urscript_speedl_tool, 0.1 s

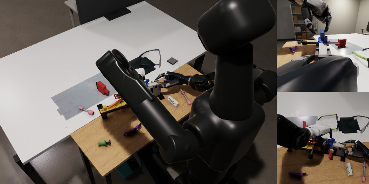R 101 972 950, -92 0 -39, -39 0 92, 36, tips -31 82 170, -33 139 178, -33 99 117, -52 101 114, -69 103 109. L 33 924 911, 31 92 25, -14 -21 97, 30, tips -8 86 173, -7 137 185, 6 98 122, 25 101 123, 44 103 122. Camera 1054, 0 74 68, 100 0 0

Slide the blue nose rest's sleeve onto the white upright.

speedl(in_tool([0.000, 0.000, 0.000, 0.00, 0.00, 0.00]), a=5) # right
rq_move(255) # right
set_thumb([0.000, 0.000, 0.000]) # right
set_index([0.000, 0.000, 0.000]) # right
set_middle([0.000, 0.000, 0.000]) # right
set_ring([0.000, 0.000, 0.000]) # right
set_little([0.000, 0.000, 0.000]) # right
speedl(in_tool([0.001, 0.003, -0.004, 0.00, 0.00, 0.00]), a=5) # left
rq_move(162) # left
set_thumb([0.000, 0.000, 0.000]) # left
set_index([0.000, 0.000, 0.000]) # left
set_middle([0.000, 0.000, 0.000]) # left
set_ring([0.000, 0.000, 0.000]) # left
set_little([0.000, 0.000, 0.000]) # left
